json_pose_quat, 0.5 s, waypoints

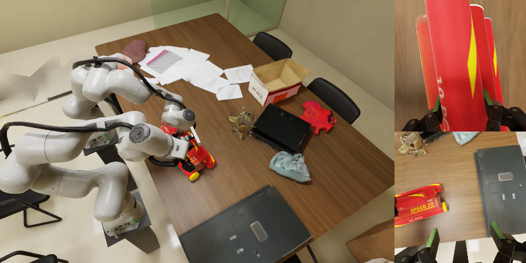R 350 -350 506, 48 -2 -88, 1 -100 2, 88. L 448 17 154, -6 33 -94, 99 17 -1, 67. Camera 164 -780 1363, 27 52 -81, 89 -46 0
{"right": {"position": [0.350, -0.350, 0.506], "rotation": [0.010, 0.969, 0.008, 0.246], "gripper": 0.088}, "left": {"position": [0.448, 0.017, 0.154], "rotation": [0.131, -0.637, -0.752, -0.107], "gripper": 0.067}}

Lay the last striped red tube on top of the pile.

{"right": {"rotation": [0.009, 0.970, 0.008, 0.242]}, "left": {"position": [0.449, 0.016, 0.150], "rotation": [0.130, -0.637, -0.752, -0.107], "gripper": 0.082}}
